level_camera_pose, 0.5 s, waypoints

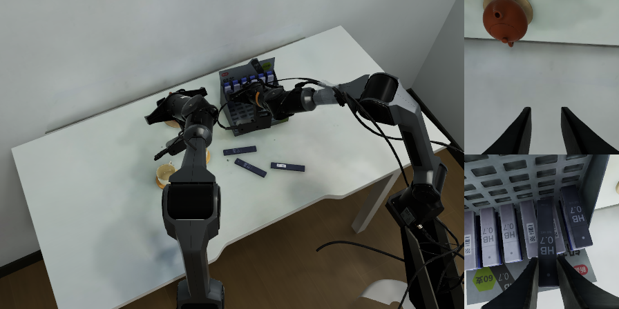R 46 1004 875, -33 58 74, -94 -14 -31, 17. L -163 894 732, -44 62 65, -83 1 -56, 26. Camera 1123, 0 84 54, 100 0 0
R512751469467558574406486469017 L459723433456562565417501444026

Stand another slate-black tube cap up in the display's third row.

R510751468463558572407483467003 L459723433457562565417500444025
